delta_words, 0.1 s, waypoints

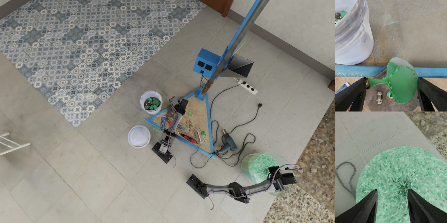R 851 1099 -186, 64 74 20, 30 0 -95, 36. L 49 1179 390, -36 74 57, 84 -2 55, 61. Camera 1362, 0 97 26, 100 0 0

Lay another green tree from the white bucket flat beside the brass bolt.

R right 0 tipright 1 open 1 L right 30 down 10 near 22 ccw 2 tipleft 1 close 5
